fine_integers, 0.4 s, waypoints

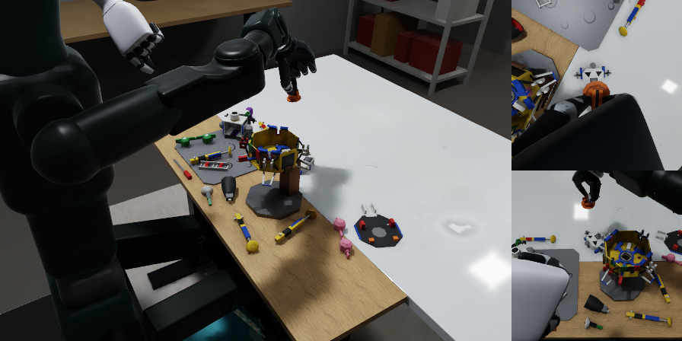R 598 53 253, 12 10 -99, 86 48 15, 12, tips -31 65 213, -23 95 206, -28 67 143, -46 80 131, -69 90 130. L 242 115 373, 38 -10 -92, -24 -97 1, 21, tips 8 74 218, 2 115 213, 16 74 153, 34 84 140, 58 94 142. Camera -34 -789 747, 42 69 -58, 85 -52 -1
59847,5261,25346,15588,26566,2301,1152,-3111,6545,21254,-2272,9538,20564,-2791,6682,14318,-4578,7993,13078,-6918,8965,12999,24227,11462,37251,30057,-3665,6072,2080,813,7374,21768,188,11488,21346,1566,7352,15289,3416,8419,14047,5816,9419,14215

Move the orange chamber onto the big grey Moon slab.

52290,12457,13343,16418,27513,1282,0,-3111,6552,21253,-2273,9530,20561,-2789,6683,14315,-4578,7993,13078,-6918,8965,12999,24247,11457,37261,30053,-3673,6087,2742,819,7398,21764,203,11412,21333,1566,7352,15289,3416,8419,14047,5816,9419,14215
